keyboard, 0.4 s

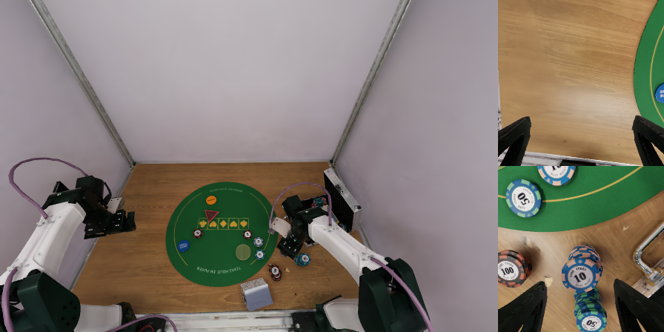R 154 740 299, -12 99 8, 58 1 81, 57. L -444 659 317, -3 99 16, 98 0 20, 88. Camera 817, 1 72 69, 100 -1 0

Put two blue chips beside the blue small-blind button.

R> a1 f20 w1
